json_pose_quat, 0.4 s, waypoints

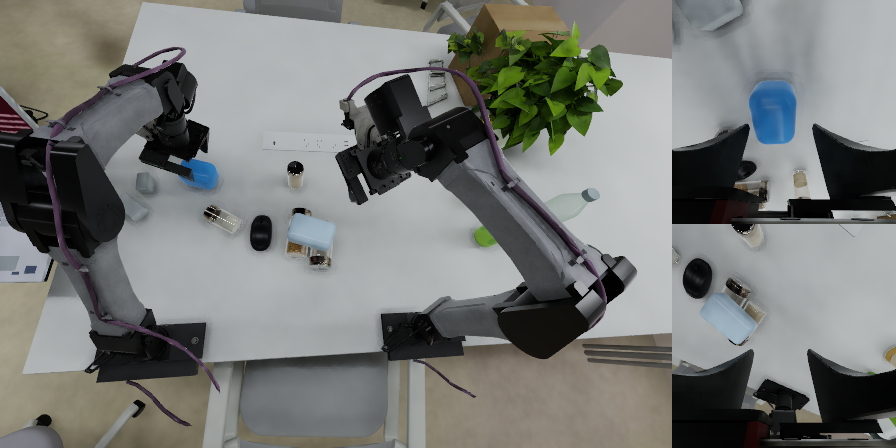R 282 -143 211, 35 22 -91, 50 -86 -1, 74. L 421 259 72, 9 24 -97, 97 -26 3, 86. Camera 7 3 707, 36 -14 -92, -5 -99 14
{"right": {"position": [0.282, -0.143, 0.211], "rotation": [0.061, -0.944, -0.253, -0.204], "gripper": 0.074}, "left": {"position": [0.421, 0.259, 0.072], "rotation": [0.068, -0.784, -0.606, -0.112], "gripper": 0.086}}

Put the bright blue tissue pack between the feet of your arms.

{"right": {"position": [0.283, -0.144, 0.211], "rotation": [0.057, -0.944, -0.256, -0.202], "gripper": 0.075}, "left": {"position": [0.411, 0.260, 0.041], "rotation": [0.077, -0.785, -0.607, -0.098], "gripper": 0.087}}
